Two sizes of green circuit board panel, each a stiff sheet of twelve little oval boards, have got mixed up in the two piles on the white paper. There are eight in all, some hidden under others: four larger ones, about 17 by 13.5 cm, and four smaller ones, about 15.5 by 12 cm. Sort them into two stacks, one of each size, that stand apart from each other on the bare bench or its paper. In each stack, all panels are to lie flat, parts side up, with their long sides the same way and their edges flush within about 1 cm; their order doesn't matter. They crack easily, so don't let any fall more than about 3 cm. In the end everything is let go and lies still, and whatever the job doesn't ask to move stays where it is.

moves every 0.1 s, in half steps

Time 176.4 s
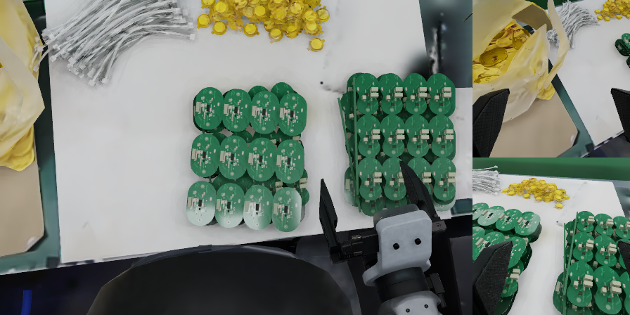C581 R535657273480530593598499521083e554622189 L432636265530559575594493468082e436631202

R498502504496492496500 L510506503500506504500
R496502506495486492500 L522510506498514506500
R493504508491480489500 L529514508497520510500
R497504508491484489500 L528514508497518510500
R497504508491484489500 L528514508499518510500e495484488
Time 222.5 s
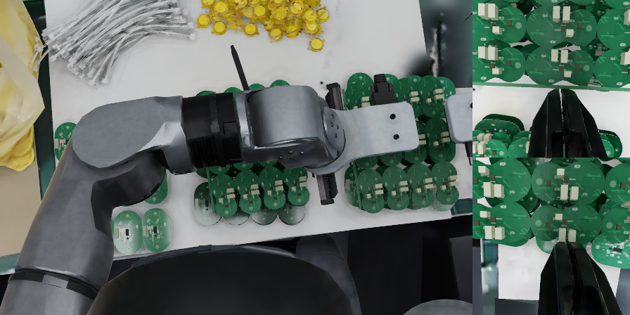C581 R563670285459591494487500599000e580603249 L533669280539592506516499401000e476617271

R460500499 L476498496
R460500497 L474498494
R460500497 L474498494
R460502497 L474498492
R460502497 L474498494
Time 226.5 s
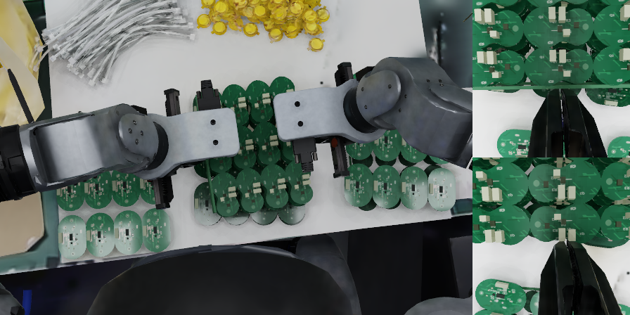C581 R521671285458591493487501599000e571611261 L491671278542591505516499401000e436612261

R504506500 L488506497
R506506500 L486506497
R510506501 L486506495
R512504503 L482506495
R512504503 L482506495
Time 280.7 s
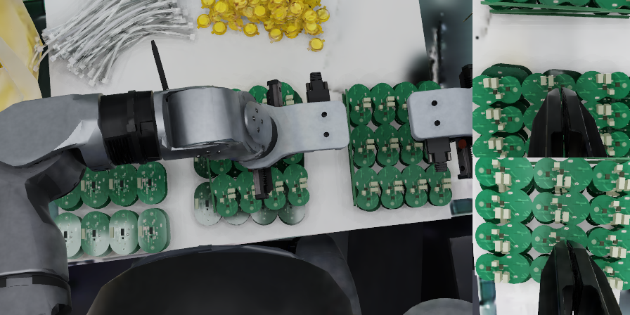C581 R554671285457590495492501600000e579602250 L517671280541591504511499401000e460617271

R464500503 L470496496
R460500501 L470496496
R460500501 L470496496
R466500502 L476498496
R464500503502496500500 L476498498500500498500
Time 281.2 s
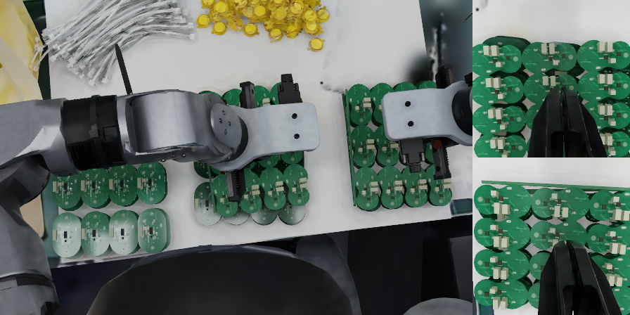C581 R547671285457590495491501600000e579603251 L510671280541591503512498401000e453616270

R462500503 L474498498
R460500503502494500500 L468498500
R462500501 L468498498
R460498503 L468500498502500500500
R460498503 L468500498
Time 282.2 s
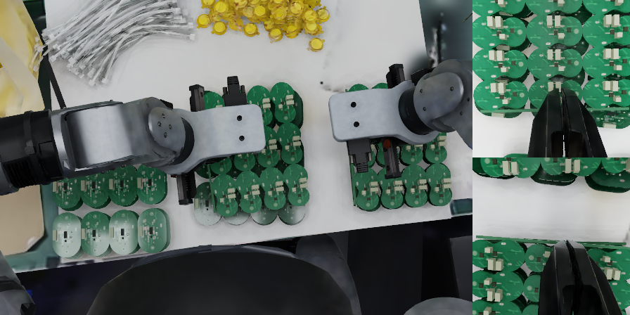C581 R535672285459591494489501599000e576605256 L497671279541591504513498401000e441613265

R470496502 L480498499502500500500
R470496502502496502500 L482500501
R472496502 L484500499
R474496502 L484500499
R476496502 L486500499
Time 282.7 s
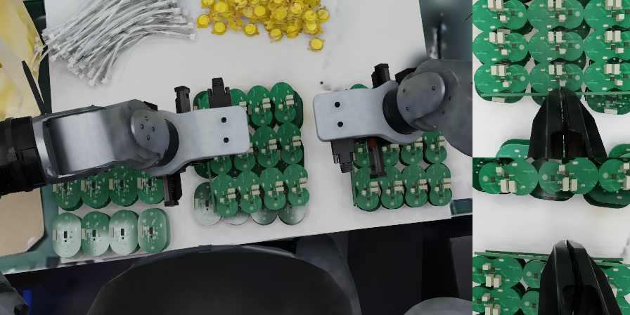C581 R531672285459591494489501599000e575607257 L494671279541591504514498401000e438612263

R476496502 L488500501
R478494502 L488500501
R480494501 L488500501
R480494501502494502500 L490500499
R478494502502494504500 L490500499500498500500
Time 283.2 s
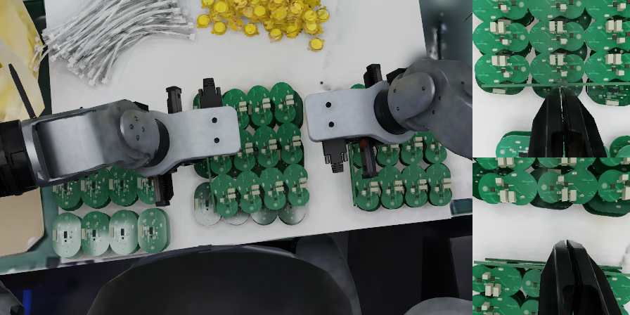C581 R529672285459591494488501599000e574607258 L491671279541591504514498401000e436611262

R478494502502496502500e494514506 L490500499
R482496503 L490500499
R479494507 L490500499
R481492509506496502500 L490500501
R479492507504494502500 L490500501
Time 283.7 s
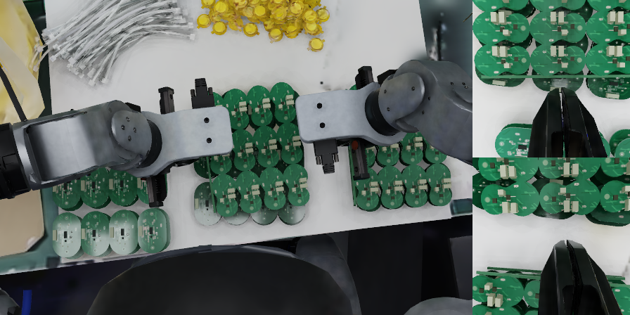C581 R527672284459591492488503599000e573609259 L490671278541591504515498401000e435611260

R479492507506494502500 L490500499
R479492507506494502500 L488500499
R483494507506496502500 L490500499
R485492507504496502500 L494500502
R487492507504496502500
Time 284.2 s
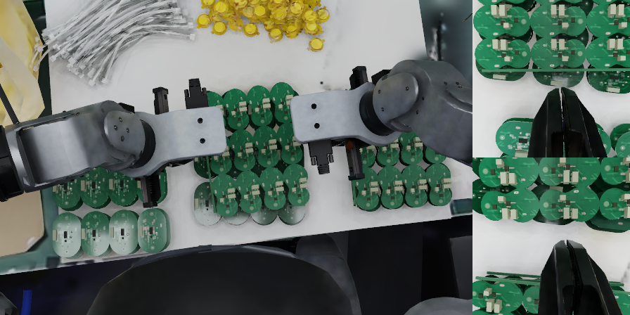C581 R525672284458591492488503599000e573610260 L488671278541591504514498401000e434610260

R487492507504496502500
R487492507506496502500
R492494505
R494496504
R498498504
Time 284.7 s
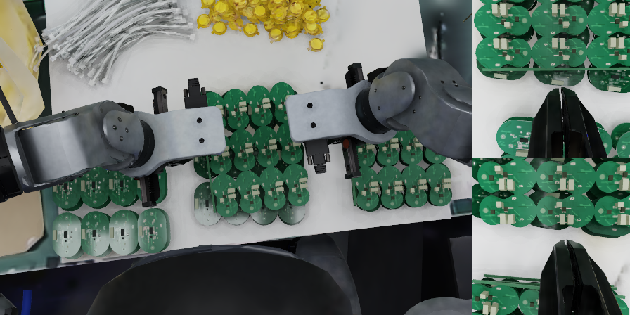C581 R524672285458590493486501599000e573610260 L488671278541591504515498401000e434610259

hold
hold
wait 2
R496510500 L504510500
R492522497 L510520501
R492526497 L510524501
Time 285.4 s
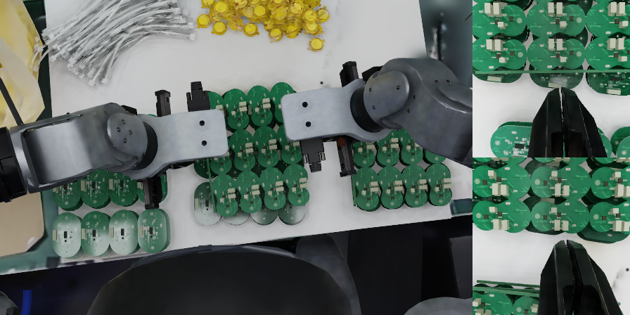C581 R522673286457590494486500599000e572611261 L489673278542591503514497401000e434611260

R498530494 L508524505
R500530494 L506522504
R503524492 L506516504
R501516492 L506508504
R497508492 L508502505
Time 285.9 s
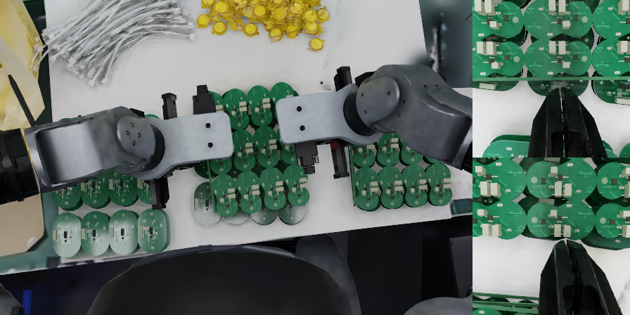C581 R521676286457590495486499599000e571613261 L490676278541591504514498401000e436614260

R491506491 L514500503
R489506491 L516500503
R489504491 L516498505
R491500491 L512496505
R493500489 L512494505
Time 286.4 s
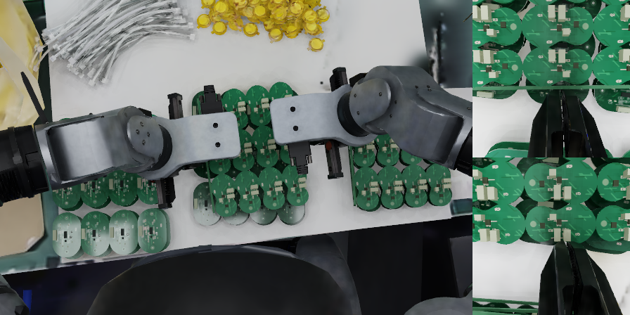C581 R521677286459591495487499599000e570614262 L491677278540592503515497401000e437615262

R493492489 L512486505
R493484489 L512476505
R493468491 L512460503
R493456491 L512450501
R491466491 L512462501
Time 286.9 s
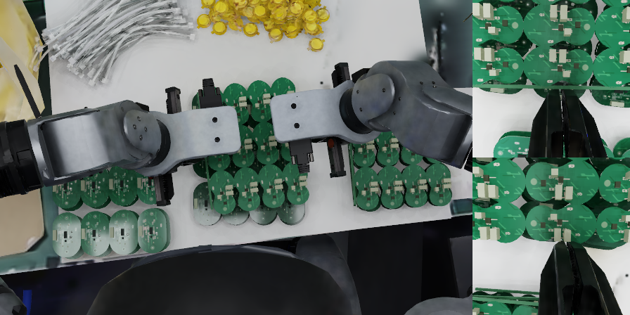C581 R521672286459591495487499599000e571612262 L491672279539592504515498401000e437612262

R493482489 L512478499
R493494491 L512490499
R492496493 L512490503
R492496493 L512490503
R492496493 L512490503502500494500
R492496493 L512492503
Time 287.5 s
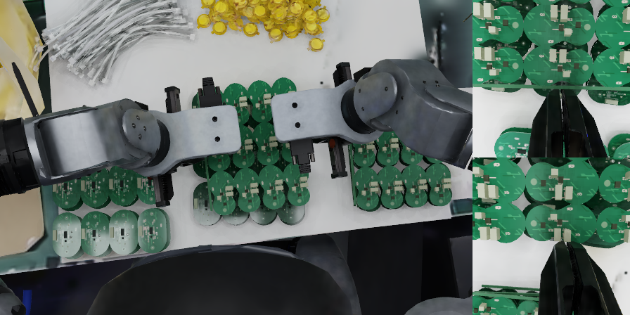C581 R521671285459591495487500599000e571611262 L491671279539592504516498401000e437611262

R492498495 L510494503
R492498495 L510496501
R492498495 L508496501
R504498496 L520496501
R516498497 L532496502502504496500
R526500496498500502500 L540498503
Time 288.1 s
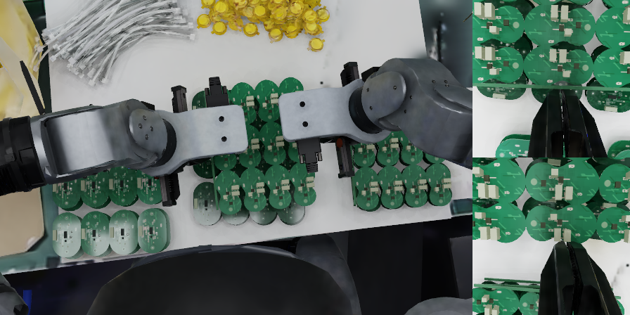C581 R524671285460591494488501599000e572609261 L494671279540592504515498401000e439612263

R526502498 L540498503
R526500498 L538498505
R526500500502498504500 L538496505500502498500
R526500498 L538496505
R520500497 L534498504
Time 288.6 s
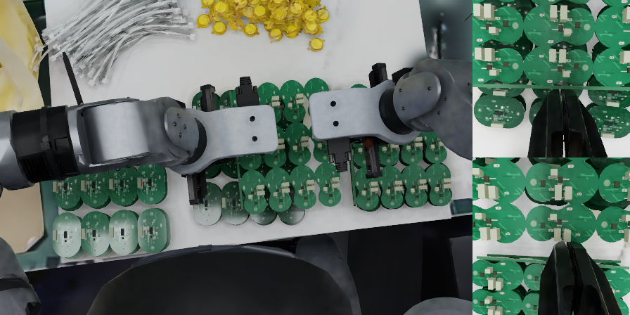C581 R531671285459591495490501599000e575607257 L501671279540592503513498401000e445614267

R522500500502498502500 L534498504500502498500
R524500500500500502500 L536496505
R528502498 L540496505
R528502498 L540496505502502496500
R528502498502500502500 L540496505
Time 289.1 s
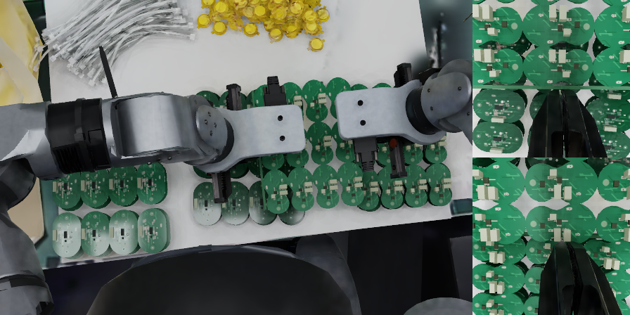C581 R538671285459591495491501600000e577605254 L507671279540592503511498401000e451616269

R528500498 L540496505
R528500498 L540496505500502498500
R524502498 L536496505
R524502498500498504500 L536496505
R526502496 L536498503500502496500
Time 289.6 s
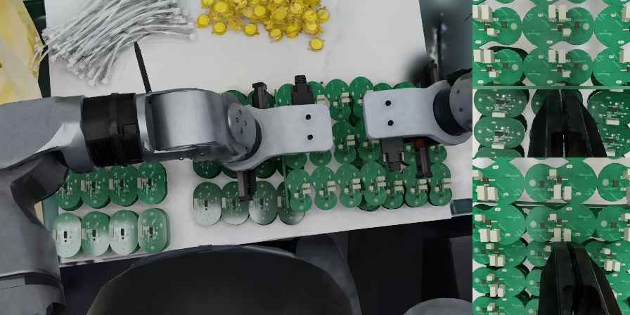C581 R544671285459591497492500600000e579604251 L514671280539592502510498401000e458616271

R528502498500500502500 L540496505
R530502498 L540496505
R532502498500502502500 L542496505502502496500
R532502496 L542496505
R532502496 L542496507502504498500
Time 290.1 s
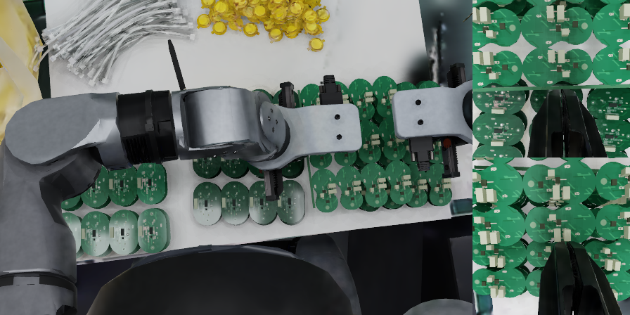C581 R552671286459591498494500600000e579603249 L522671280540592501509497400000e464617272

R526502496 L536496507
R526502496498502502500 L535498509
R528502496 L538498507
R532502494 L540498507504502496500
R532500496 L540498507504504496500
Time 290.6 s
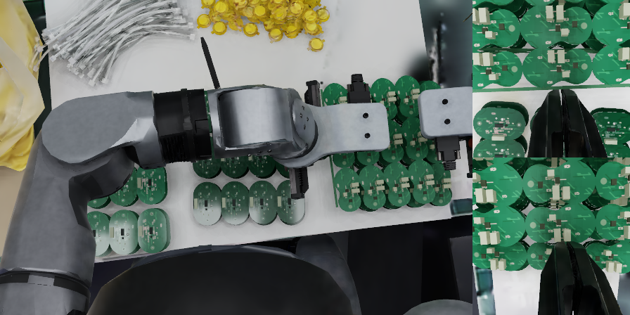C581 R558671286459591498494500600000e580603248 L528672280540592500507497400000e472616272

R532500494498502504500 L540498507502504496500
R532502494 L540498507
R530502496498504502500 L538498507
R526504496 L536498507
R516504495 L524500506
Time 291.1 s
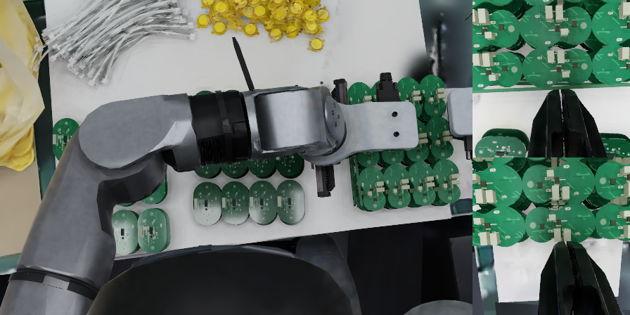C581 R565671286459591498496500600000e580604248 L535672280540592499506497400000e478615271

R504506494 L514500505
R498508494 L508502507
R498510494 L506502504
R499510492 L506504502
R501510492 L504504502
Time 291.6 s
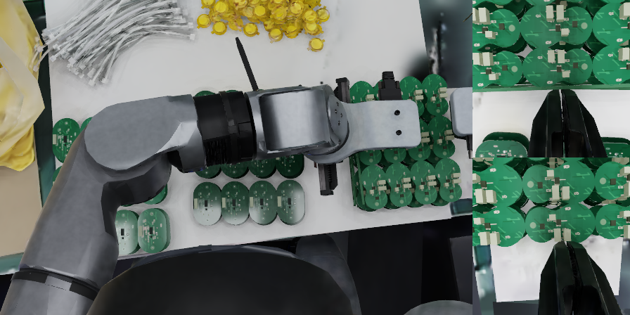C581 R566672286459591499496500600000e580605248 L536672281540592500507497400000e479615271

R503512492 L504508500
R505514492 L502510502
R509512491 L500508500
R511508491 L496504502
R513506491 L494504502
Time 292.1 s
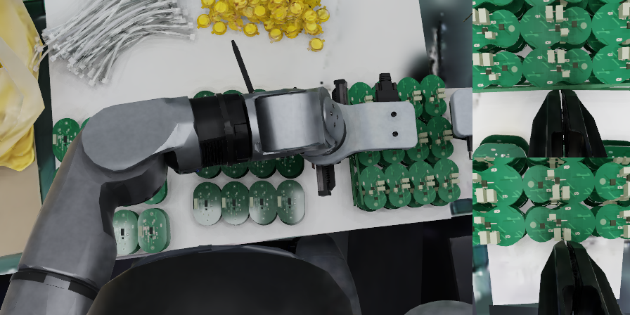C581 R566673286457590499495499600000e579606249 L535673281542591500506497400000e478616271

R517506491 L490504501
R519506493 L490506499
R519506493 L488506499
R519504493498506498500 L488504501
R519502493498506498500 L488502501
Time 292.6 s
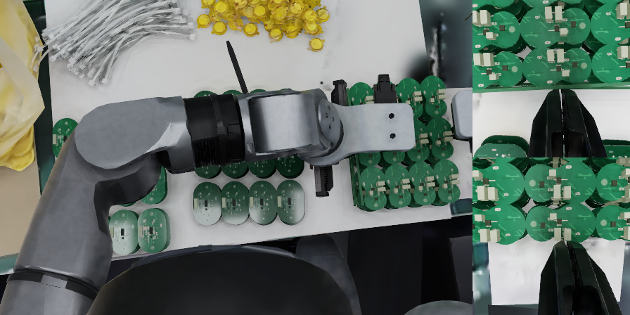C581 R566673286455589498493499600000e579607249 L535673281543590500505498400000e477616271

R521482491496502496500 L484480501
R521462491496500496500 L480458503502494504500
R519468493496500494500 L482466503500494506500
R516486495498504496500 L484488497498496506500
R516500495498506494500 L488504501500498506500
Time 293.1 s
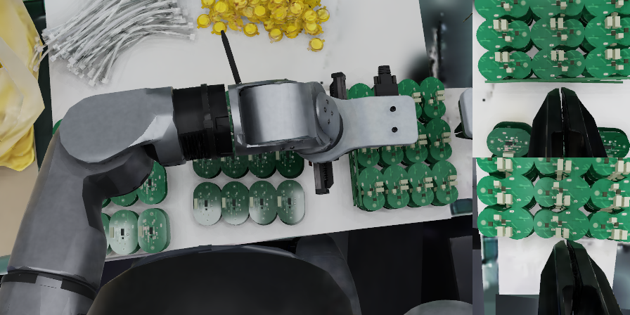C581 R565668286455589496490499599000e580604248 L534667281544590502507499400000e475614272

R520502495498508494500 L488506501
R520502495496508494500 L488508501500498506500
R522504496496508494500 L488508501500498506500
R518504495496506496500 L490508501
R510504495 L494504500
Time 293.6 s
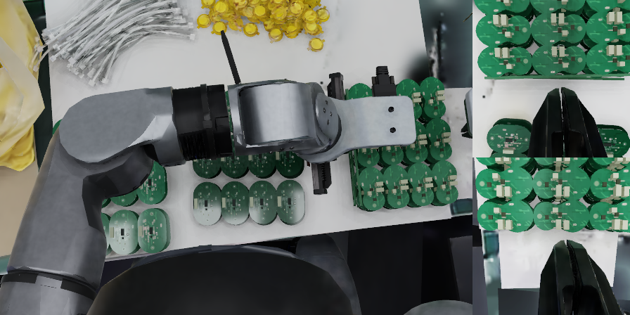C581 R568667286456590497493500600000e580603248 L533667281542591502507499400000e475614272

R506502496 L496504500
R502502496 L496502500
hold
hold
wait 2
R488500499 L488500499
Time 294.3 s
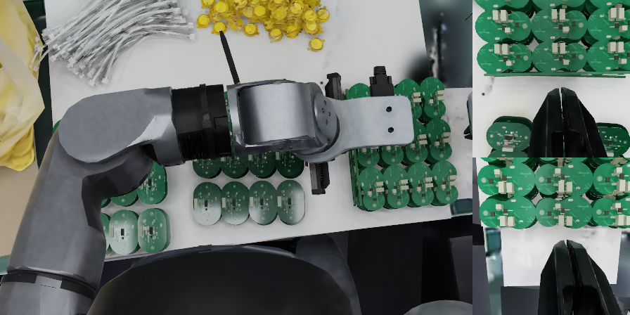C581 R568668285457590496493501600000e580603248 L533667281542591502508499400000e474614272

R476500496 L476500496
R468500496 L468500496
R466500496 L471498492
R468502496 L472496492502502498500
R468500496 L472496492
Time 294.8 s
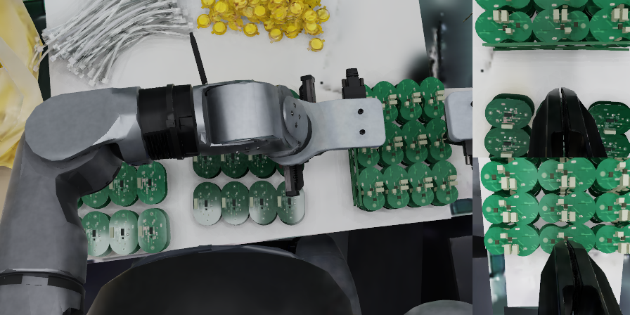C581 R561668284456590496494501600000e580601247 L525668281541591503508499400000e468615273

R468500498 L471498492
R472500498 L476496494
R472500498 L476496494502502500500
R472500498 L474496492
R468498498 L470498494
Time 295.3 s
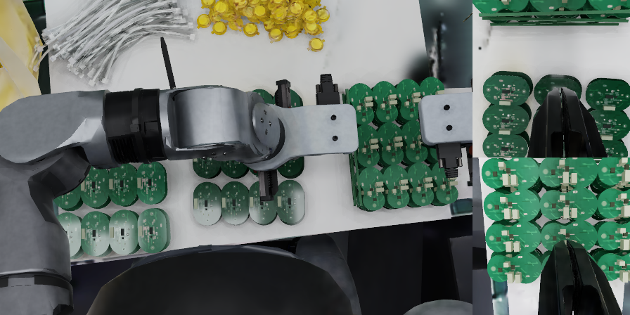C581 R555668283456590496494502600000e580600247 L519668279541591503508500400000e461615272

R468500498 L470498494502502498500
R468500498 L472496494
R468500498 L470498494
R466500498 L470498494
R468500498 L476498492502502498500
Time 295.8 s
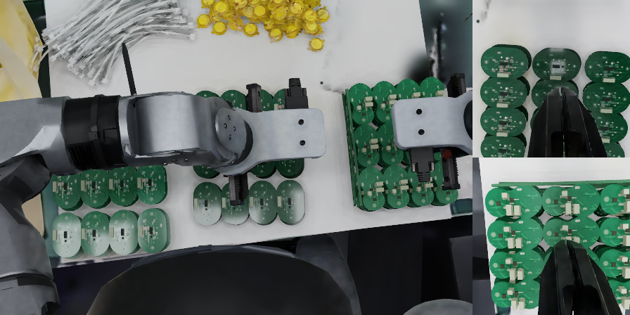C581 R549668282457590496495502600000e580600247 L511668278541591504508501400000e453615270

R468500498 L476498494
R466498498 L474500496
R464498499502498498500 L470500498504502500500
R462498499 L470500496
R460498497 L470498494
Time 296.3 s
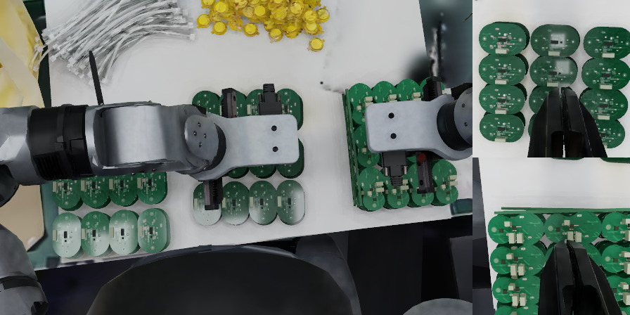C581 R542668281458591496495502600000e580601249 L505668277541591505507502400000e447614268

R460498497 L468500496
R460498497 L470500494502502498500
R466498500 L474500496
R466496500 L476500494
R464496499 L474500496504502498500
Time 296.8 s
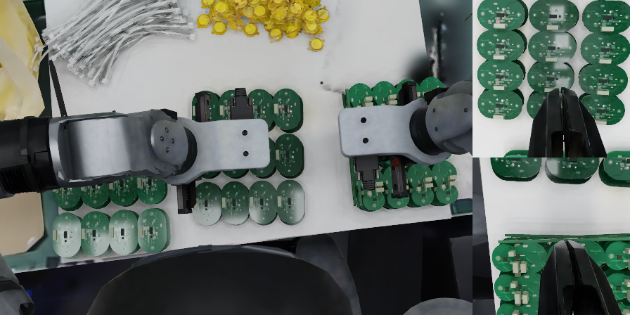C581 R536669280458591496495502600000e579603251 L498668277541591506507503400000e440612265

R460496499 L468500496
R460496499 L468500496
R460496499 L470500494
R460494499504500502500 L470502494
R460494499 L470502494502502500500
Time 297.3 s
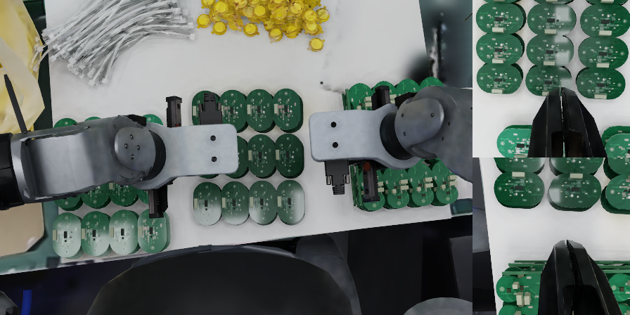C581 R529669278458591496496503600000e577605254 L490668276542591507508504400000e434609260

R466494500 L474502496
R464494499 L474502494
R464494501 L470502494502502500500
R460494499 L466502494
R462494499e483526517 L468502494504502500500
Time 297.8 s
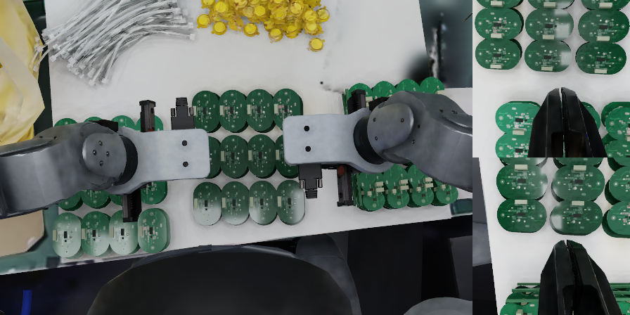C581 R522669277458591495496503600000e574608258 L484668275541591508508506400000e429607254

R460494499e481526519 L468502494
R460492503506498500500 L468502494
R464492503506498498500 L468502494
R468492502 L472502494
R468494500 L472502494502504500500
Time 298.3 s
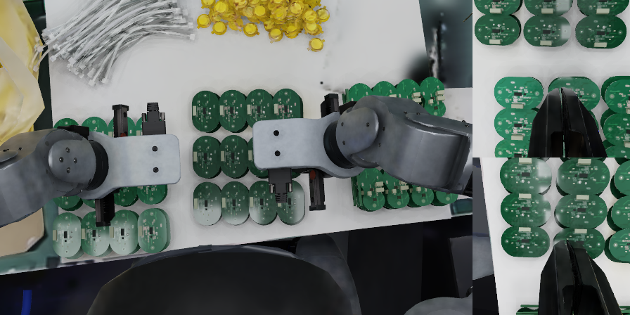C581 R515670276459591495496503600000e570613262 L477668274541591509507507401000e425604248

R466494502506498502500 L470502494
R460492499506498502500 L466504494
R460492501506498502500 L464504493
R460492501 L464504493
R462492501 L462504495502500500500
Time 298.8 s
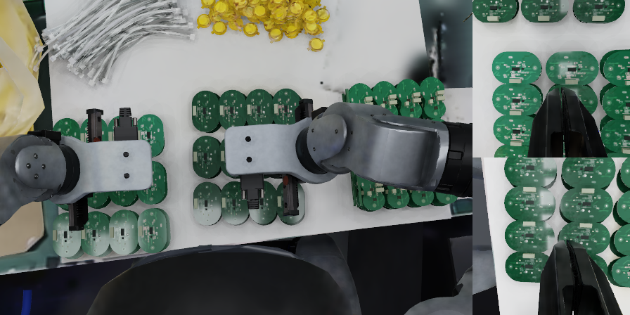C581 R508670275458591496496503600000e565617265 L470668273542590510506508401000e423601242

R462492503 L464504493
R466492504 L468504494
R466492504 L468504494
R466492504 L466504494502502502500
R462490501 L460504493
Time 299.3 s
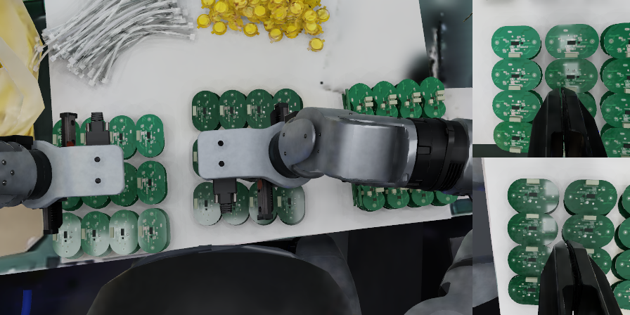C581 R502670274459591495495503600000e559621268 L463668272542590511506510401000e422599237

R462492503 L463504491
R460492503 L463504491
R462492503 L463506491
R462490503 L461506491500500500500
R466490504 L465506491
